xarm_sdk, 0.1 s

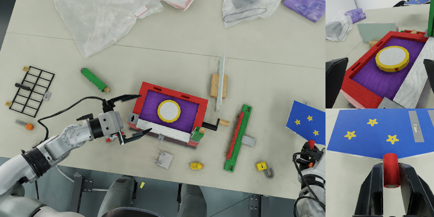R 290 -385 85, 86 -16 -49, -21 -98 -5, 16. L 292 63 133, 50 -85 -15, -86 -47 -22, 82. Camera 141 -16 837, 24 4 -97, 17 -98 0
right.set_servo_cartesian([289.9, -384.6, 84.6, -174.5, -60.7, -16.8])
right.set_gripper_position(163)
left.set_servo_cartesian([292.2, 63.2, 133.1, -125.4, -74.7, -115.0])
left.set_gripper_position(846)

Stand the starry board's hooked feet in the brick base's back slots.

right.set_servo_cartesian([295.5, -365.4, 125.3, -169.0, -66.7, -11.1])
right.set_gripper_position(0)
left.set_servo_cartesian([292.3, 63.2, 133.0, -125.5, -74.7, -114.9])
left.set_gripper_position(850)
